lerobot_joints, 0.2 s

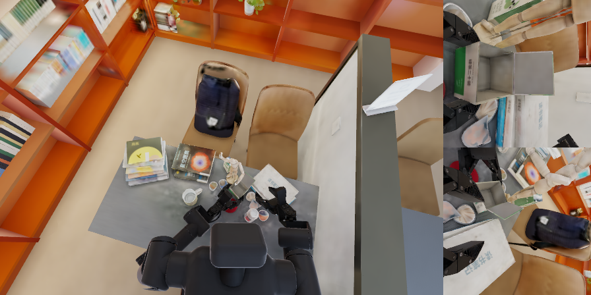R joints 20 -13 0 -157 9 83 36, 357 -168 156, 62 39 -68, 45 -89 -9, 73. L joints 8 23 -38 -113 9 30 2, 376 -38 26, 66 -56 -50, -64 -77 0, 83. Camera 79 45 1292, 41 3 -91, 9 -100 1
{"right_j1.pos": 20.4, "right_j2.pos": -12.5, "right_j3.pos": 0.4, "right_j4.pos": -157.0, "right_j5.pos": 9.4, "right_j6.pos": 82.6, "right_j7.pos": 35.8, "right_grip.pos": 68, "left_j1.pos": 8.5, "left_j2.pos": 22.5, "left_j3.pos": -38.1, "left_j4.pos": -113.5, "left_j5.pos": 9.2, "left_j6.pos": 29.9, "left_j7.pos": 1.9, "left_grip.pos": 77}

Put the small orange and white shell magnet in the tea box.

{"right_j1.pos": 36.0, "right_j2.pos": -8.3, "right_j3.pos": -11.6, "right_j4.pos": -159.1, "right_j5.pos": 7.3, "right_j6.pos": 72.5, "right_j7.pos": 42.2, "right_grip.pos": 68, "left_j1.pos": 8.5, "left_j2.pos": 22.5, "left_j3.pos": -38.1, "left_j4.pos": -113.5, "left_j5.pos": 9.2, "left_j6.pos": 29.9, "left_j7.pos": 1.9, "left_grip.pos": 74}
